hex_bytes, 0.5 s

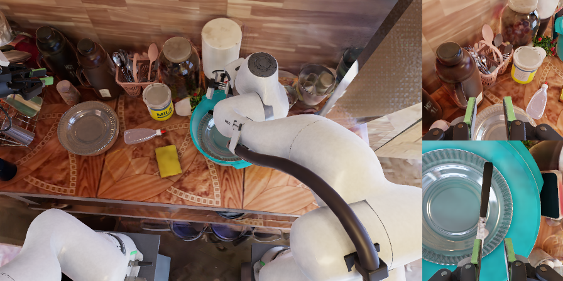R 96 938 503, -8 98 20, 21 -18 96, 30. L -479 790 520, 61 56 56, 68 0 -73, 35. Camera 1150, 1 93 37, 100 -1 0

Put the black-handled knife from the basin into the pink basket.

7627F088B8CC8BF978AB48008008008008008009E3
